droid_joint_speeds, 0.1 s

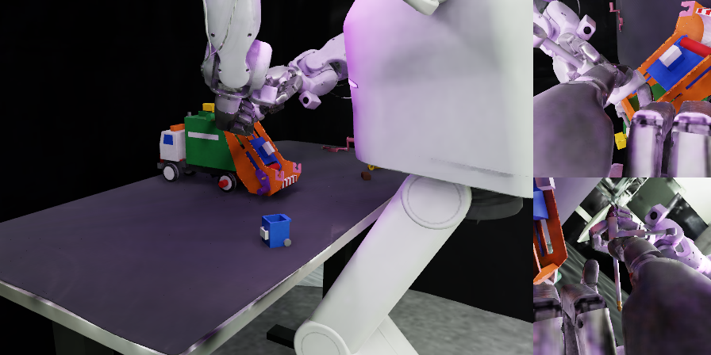R joints 88 -50 -18 92 -58 1 26, 406 -34 210, -41 80 -44, -91 -41 9, 20, tips -38 -80 197, -34 -106 195, -18 -75 99, 1 -78 91, 19 -87 80. L joints 138 -28 -79 120 14 -14 19, 370 64 193, -15 -89 -42, 72 19 -67, 13, tips -40 85 193, -39 105 194, -17 75 101, 3 76 93, 21 82 84. Camera -227 922 338, 54 -80 -26, -83 -56 0

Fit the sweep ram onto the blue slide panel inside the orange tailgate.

[-0.03, -0.05, 0.03, 0.03, 0.16, 0.01, -0.04, 0.76, 0.000, 0.000, 0.000, 0.000, 0.000, 0.000, 0.000, 0.000, 0.000, 0.000, 0.000, 0.000, 0.000, 0.000, 0.000, -0.15, -0.03, 0.14, -0.15, -0.08, 0.10, 0.15, 1.00, 0.000, 0.000, 0.000, 0.000, 0.000, 0.000, 0.000, 0.000, 0.000, 0.000, 0.000, 0.000, 0.000, 0.000, 0.000]
